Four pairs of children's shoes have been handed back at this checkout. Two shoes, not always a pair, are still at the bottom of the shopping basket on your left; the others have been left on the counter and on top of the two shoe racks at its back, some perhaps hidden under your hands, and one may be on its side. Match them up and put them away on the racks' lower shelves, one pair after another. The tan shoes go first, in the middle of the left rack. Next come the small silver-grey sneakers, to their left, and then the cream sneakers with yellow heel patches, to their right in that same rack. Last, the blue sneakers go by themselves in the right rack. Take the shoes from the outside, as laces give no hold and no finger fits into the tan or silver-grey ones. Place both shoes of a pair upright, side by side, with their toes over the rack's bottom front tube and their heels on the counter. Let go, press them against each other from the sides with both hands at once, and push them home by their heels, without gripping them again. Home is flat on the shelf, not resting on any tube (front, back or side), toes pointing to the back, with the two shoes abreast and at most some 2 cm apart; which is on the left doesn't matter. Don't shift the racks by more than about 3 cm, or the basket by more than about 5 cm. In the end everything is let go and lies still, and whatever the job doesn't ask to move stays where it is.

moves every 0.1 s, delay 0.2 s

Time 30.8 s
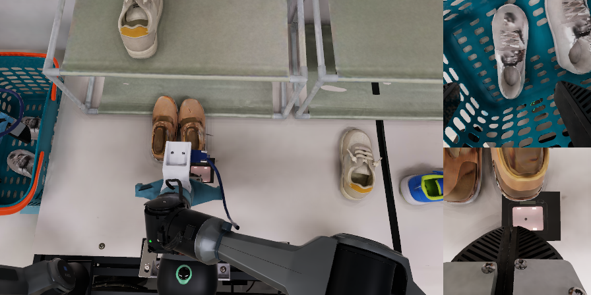C573 R482668286497589546600504499000 L377676299494600507546497589095

hold
R504501505500497499500
R508502509501493499500
R510503513501490498500
R510501514501489499500
R505498509500492500500
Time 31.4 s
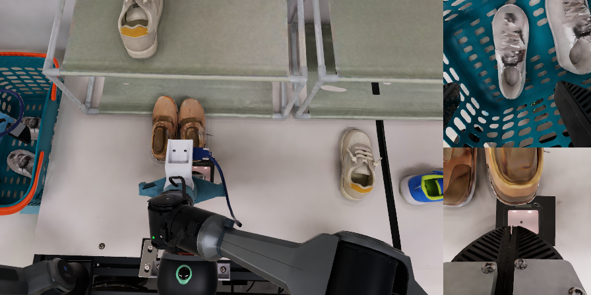C573 R484669288499589546600501502000 L377676299494600507546497589095

R501497504500495501500
R498496507
R498496513
R497494520
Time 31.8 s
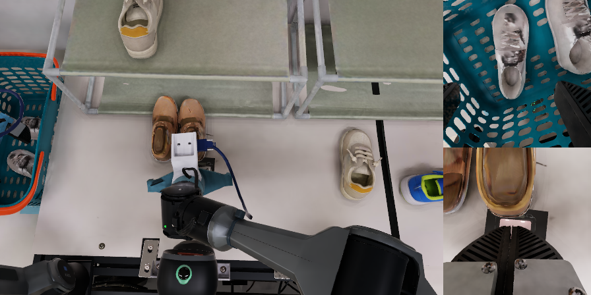C573 R486669291497589546599499510000 L377676299494600507546497589095

R495494523500501503500
R493493525501502502500
R493491528503503502500
R494489531506503502500
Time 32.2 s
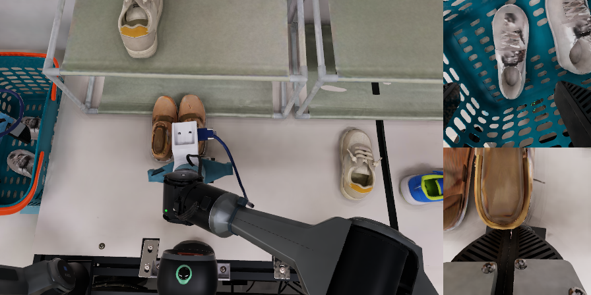C573 R486668297496589545599499510000 L377676299494600507546497589095

R496487532508503502500
R498486533511504501500
R498485534513505501500
R499489525510504501500
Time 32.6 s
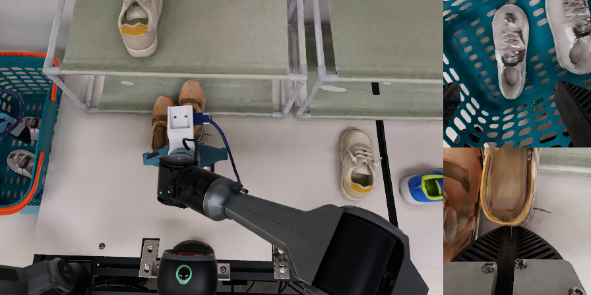C573 R483666305495586550600501508000 L377675299494600507546497589095

R501493515506502501500
R502497497
R501497483499501500500
R502497472498502501500
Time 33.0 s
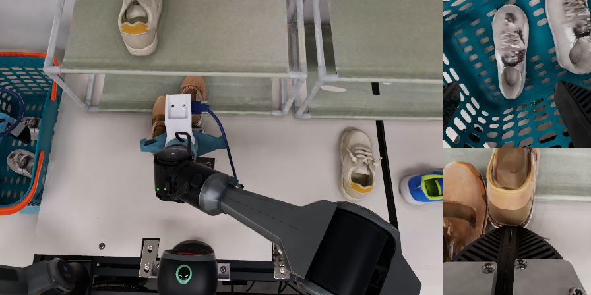C573 R483662312496581559600501506000 L377675299494600507546497589095

R501495465497501501500
R501495461495502501500
R501496459494502501500
R500498460494502501500
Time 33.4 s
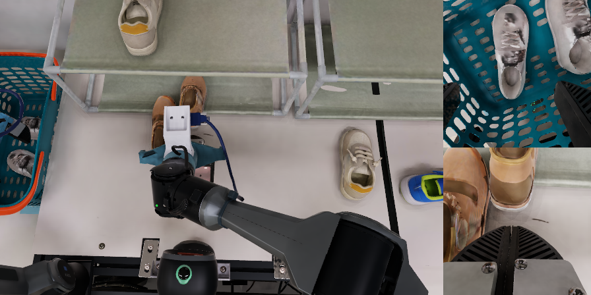C573 R483662305496582558600500506000 L377675299494600507546497589095

R499499462494502501500
R493502469494503501500
R489504475495503500500
R482506484495504501500
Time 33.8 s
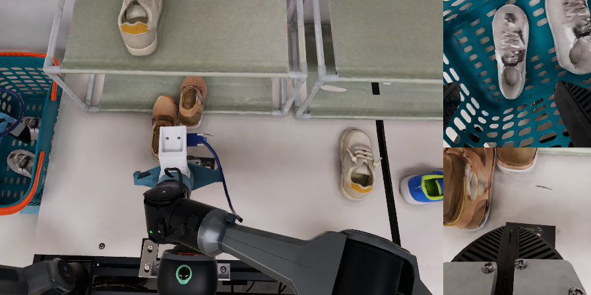C573 R481662293496585553600501506000 L377675299494600507546497589095

R479509491496504500500
R480510494497504500500
R489507495498503500500
R491506495498503500500
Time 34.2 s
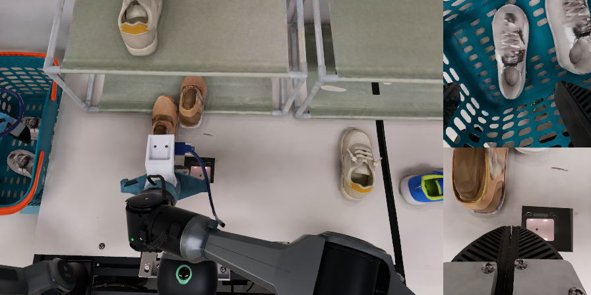C573 R475663289497587549600502503000 L377675299494600507546497589095

R492506496498503500500
R491505496498502500500
R492505496
R492505496498502500500
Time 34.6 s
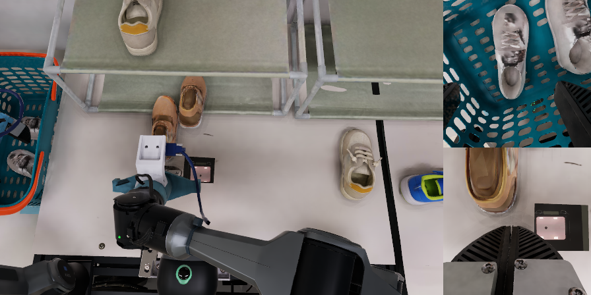C573 R471665289498587548600501501000 L377675299494600507546497589095

R492505495498502499500
R493505495498502499500
R495504495
R497502495
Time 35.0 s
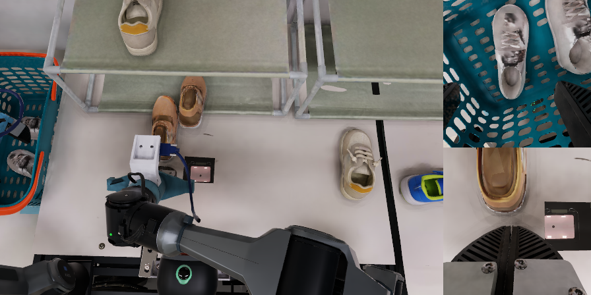C573 R468667289499588547600502499000 L377675299494600507546497589095

R499501496
R500501496
R500501496
R500501496
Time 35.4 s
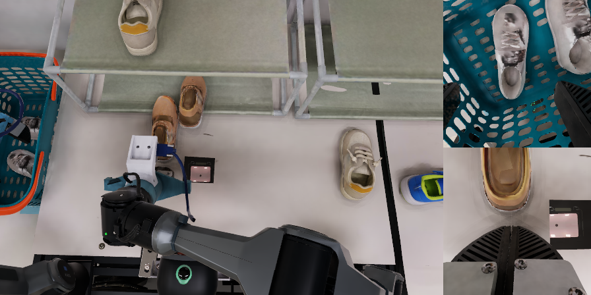C573 R467667289500588547600501498000 L377675299494600507546497589095

R500501497
R500500498
hold
hold
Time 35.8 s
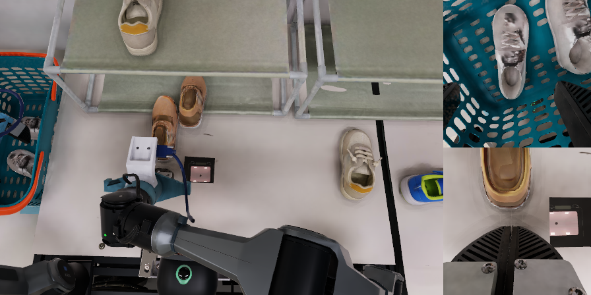C573 R467668288500589546600501498000 L377675299494600507546497589095

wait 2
R500501507
R499501515500499501500
R499501520501499501500
R499500525502500501500
R498499527505500501500
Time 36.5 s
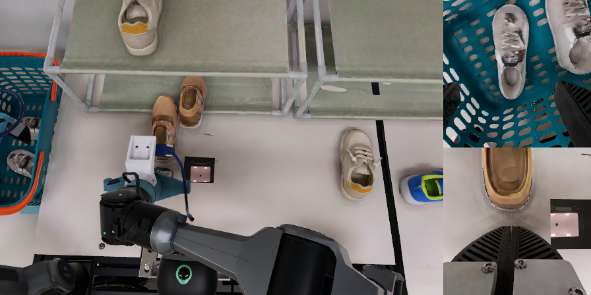C573 R467668290500589546600500499000 L377675299494600507546497589095

R498498529508500501500
R498495532511500501500
R498493537514501502500
R498489538515501502500
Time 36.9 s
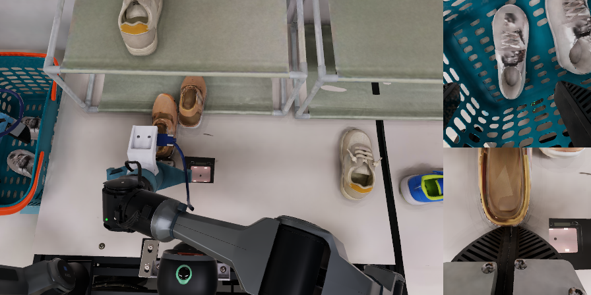C573 R468669296502587549600499499000 L377675299494600507546497589095

R498487536514501503500
R498487531512501503500
R498489523508501503500
R498491520507501502500
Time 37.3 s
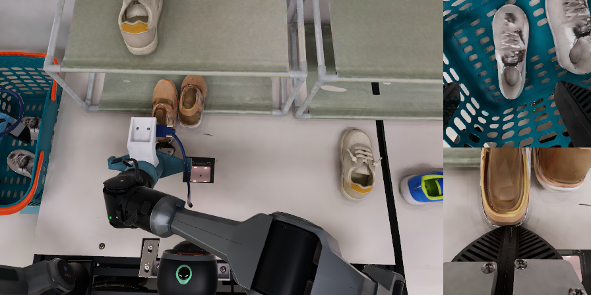C573 R467667305502580561600499499000 L377675299494600507546497589095

R499492518506501502500
R500493518506501502500
R501493518506501501500
R501494518506501501500
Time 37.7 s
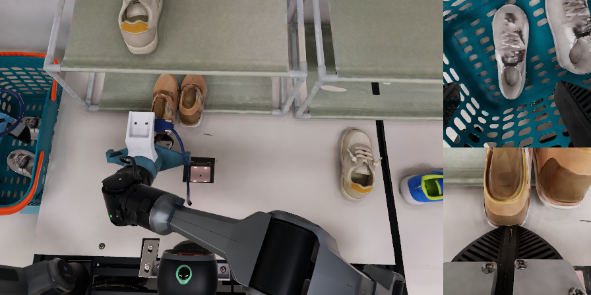C573 R467665308501576565600500499000 L377675299494600507546497589095

R501494517506501501500
R501496515505501501500
R502497512503501501500
R502498510
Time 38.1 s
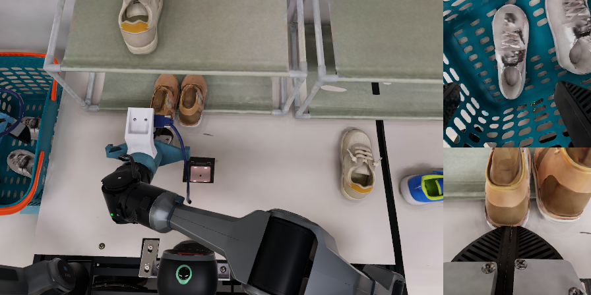C573 R466663312501572569600500499000 L377675299494600507546497589095

R501498508
R501498508
R501497507
R501497507
R500498506
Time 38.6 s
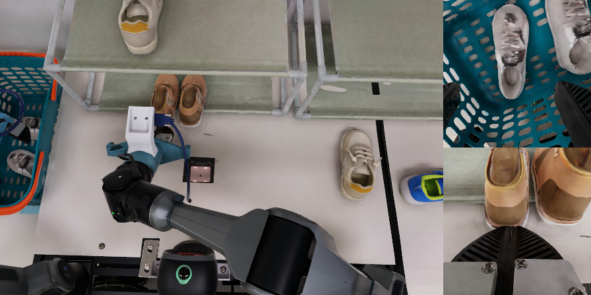C573 R467664313502572570600499498000 L377675299494600507546497589095

R499498504
R499499502
hold
hold
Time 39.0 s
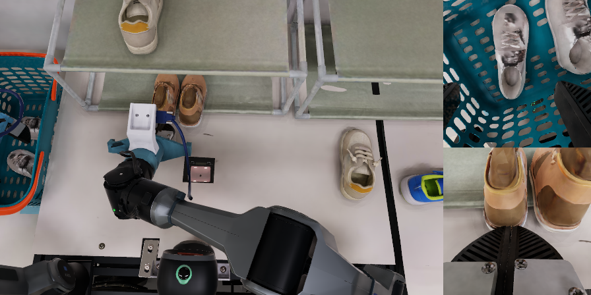C573 R467663314502571571600500497000 L377675299494600507546497589095

hold
R499500507503500500500
R498500514506501500500
R499500520509501500500
R500500523510501500500
R501501525511501499500
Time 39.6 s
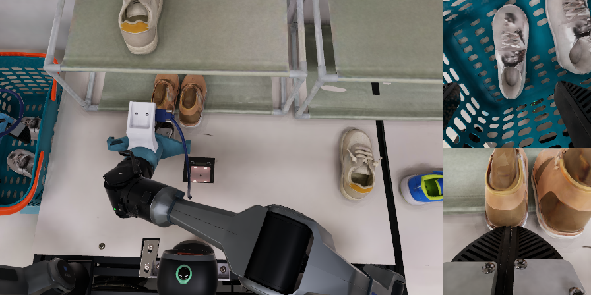C573 R467663317501568573600501497000 L377675299494600507546497589095

R502501527511502498500
R503501528512502496500
R505502528512503494500
R507502527512503492500
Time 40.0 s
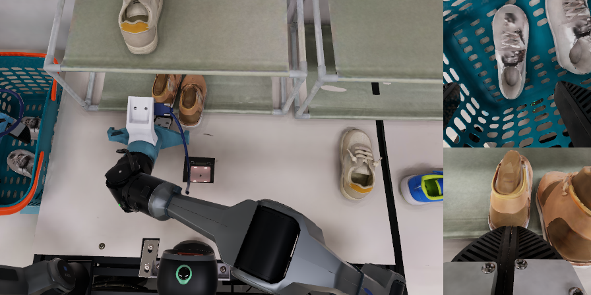C573 R465663325501558581600501498000 L377675299494600507546497589095

R509501527511504491500
R508498518508504493500
R508498510505503496500
R509499494501503497500
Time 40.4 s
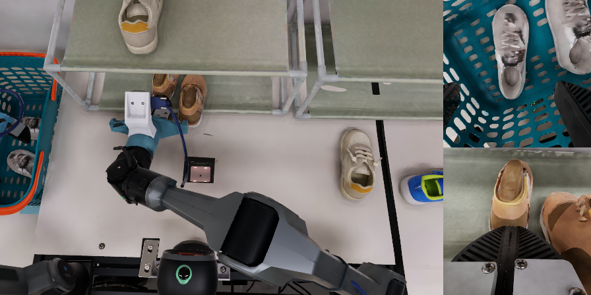C573 R465664334505548588600495497000 L377675299494600507546497589095

R508498482499503497500
R508498471496503497500
R505495463494502499500
R502495458492501500500
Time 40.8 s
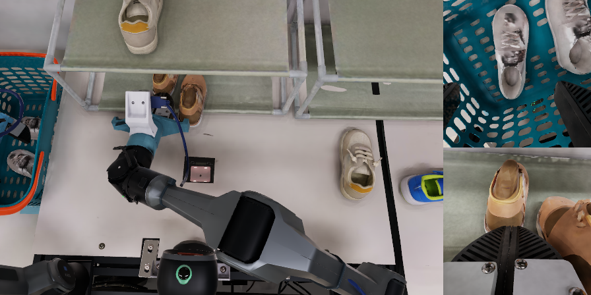C573 R467664334508546588600492496000 L377675299494600507546497589095

R503495457491501499500
R505497457490502499500
R506498457490502498500
R512498461490503499500
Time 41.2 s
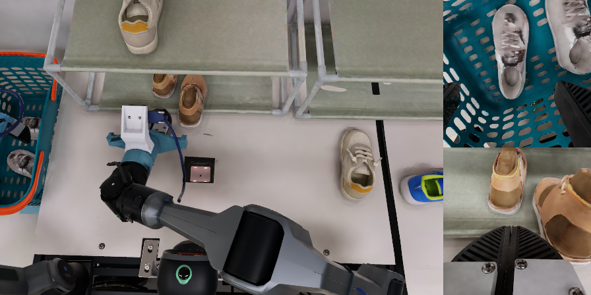C573 R466663322507553584600493496000 L377675299494600507546497589095

R516499466490504500500
R524499476491506501500
R528500483492507502500
R525500488494506502500
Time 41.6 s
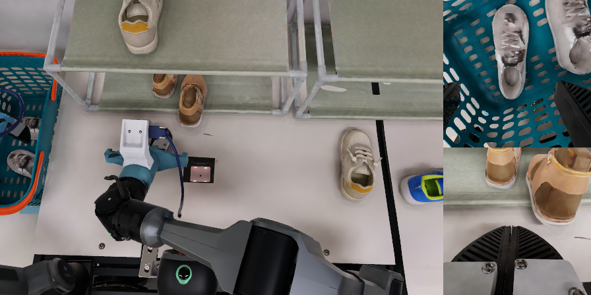C573 R468662311508562578600495495000 L377675299494600507546497589095

R522500492495506503500
R517500494496505503500
R515501495496505503500
R513501495496504503500
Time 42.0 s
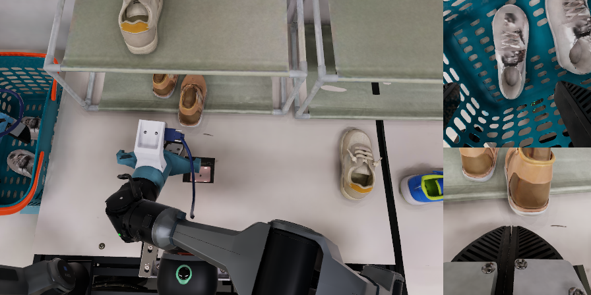C573 R475662308511566574599496489000 L377675299494600507546497589095

R512501495497503503500
R512501495497503502500
R511501494497503502500
R509501495497503502500
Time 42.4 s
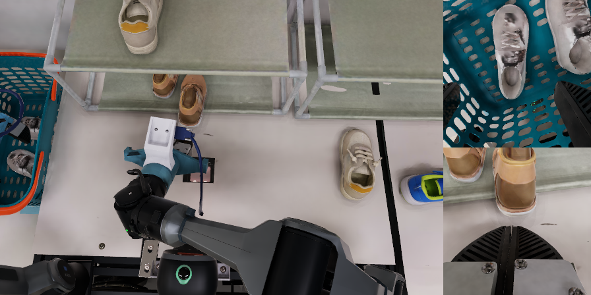C573 R478662308511568572599499485000 L377675299494600507546497589095

R507501495498502501500
R505500495
R504500495
R503500495
